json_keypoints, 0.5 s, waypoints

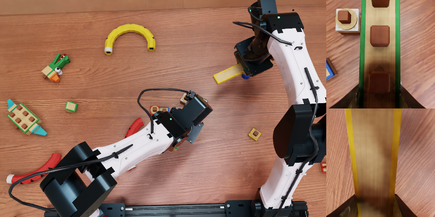R 419 -219 156, 13 7 -99, -90 -41 -15, 32. L 272 -46 78, 39 -23 -89, -54 -84 -1, 31. Camera 19 24 908, 34 1 -94, -2 -100 -1
{"right": {"points": [403.3, -227.8, 275.2, 442.0, -208.7, 160.2, 395.3, -230.3, 152.7]}, "left": {"points": [225.8, -18.2, 185.1, 258.4, -67.7, 77.6, 285.9, -24.3, 78.3]}}

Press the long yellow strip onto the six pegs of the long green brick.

{"right": {"points": [402.3, -227.7, 278.0, 427.7, -215.3, 161.0, 409.8, -223.6, 157.9]}, "left": {"points": [187.6, -80.5, 185.3, 226.6, -126.8, 81.2, 239.6, -111.5, 81.3]}}
